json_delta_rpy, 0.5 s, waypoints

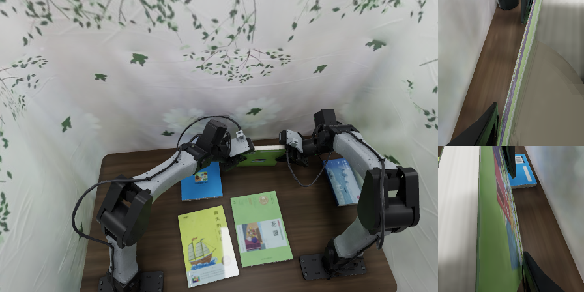R 345 -203 135, 19 76 -62, 98 -18 8, 30. L 362 -75 131, 24 -72 -65, -97 -19 -15, 25. Camera -87 30 919, 53 -3 -85, -9 -100 -2

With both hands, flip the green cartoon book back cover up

{"right": {"position": {"x": 11.6, "y": 6.6, "z": 18.3}, "rotation": {"roll": 0.6, "pitch": -6.0, "yaw": 4.0}, "grip": 0.09}, "left": {"position": {"x": -7.9, "y": -7.0, "z": 19.5}, "rotation": {"roll": -2.3, "pitch": -1.6, "yaw": -5.8}, "grip": 0.13}}
